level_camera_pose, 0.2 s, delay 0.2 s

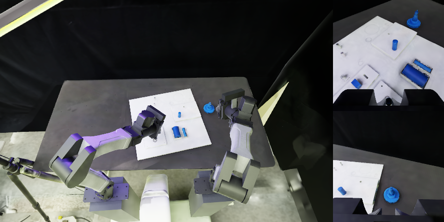R 251 786 538, -29 42 86, 95 0 32, 26. L -57 869 464, 49 63 60, 78 0 -63, 10. Camera 926, -1 83 56, 100 2 0
R563697385471542586595500532026 L486717366549563560578500437010

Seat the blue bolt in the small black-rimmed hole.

R563697385471543586595500532026 L486721367551558564578500438000
